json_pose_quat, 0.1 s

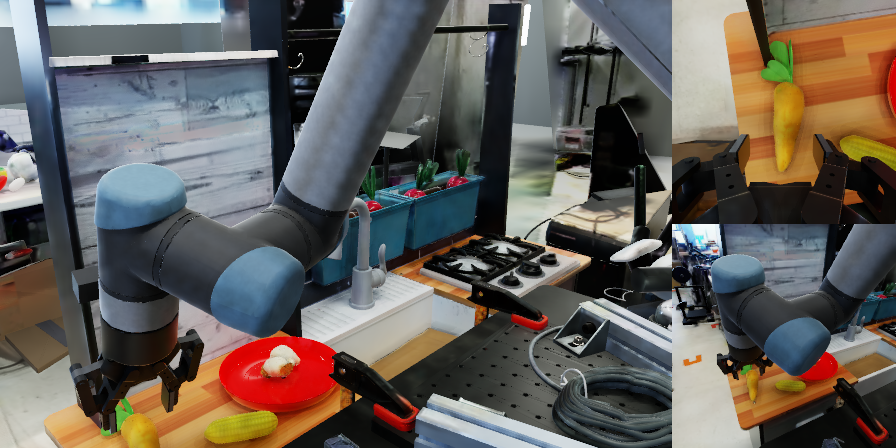R 565 316 84, 31 -5 -95, -16 -99 0, 56. Camera 4 562 494, 67 -67 -31, -71 -71 0
{"arm": {"position": [0.565, 0.316, 0.084], "rotation": [0.012, 0.984, -0.079, 0.156], "gripper": 0.056}}

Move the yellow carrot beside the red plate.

{"arm": {"position": [0.570, 0.314, 0.080], "rotation": [0.015, 0.984, -0.083, 0.159]}}
